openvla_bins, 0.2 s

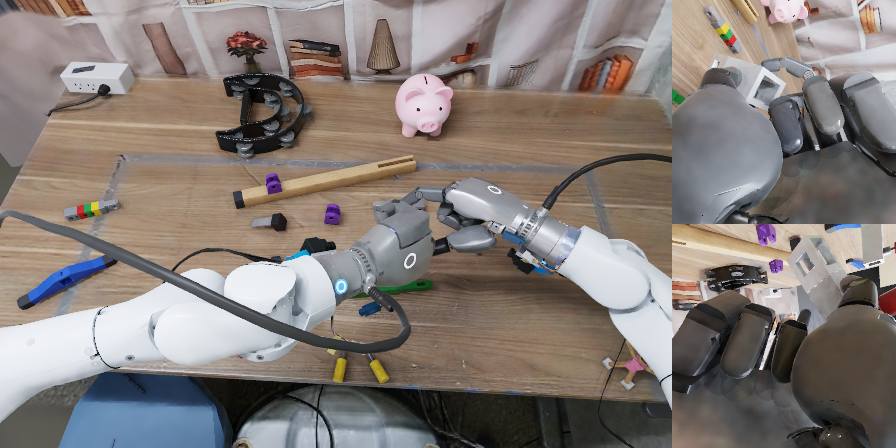R 118 10 711, -75 36 56, 32 93 -18, 44, tips -41 -139 235, -39 -192 235, -9 -140 134, 11 -142 126, 27 -153 114. L 87 15 683, -4 -35 94, 94 -34 -9, 30, tips -40 149 227, -40 189 228, -13 148 138, 9 151 137, 24 157 119. Camera 786, 0 -53 -85

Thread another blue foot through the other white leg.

122 130 132 128 128 128 125 128 128 128 128 128 128 128 128 128 128 128 128 128 128 128 128 128 128 128 128 128 0 128 128 128 128 128 128 128 128 128 128 128 128 128 128 128
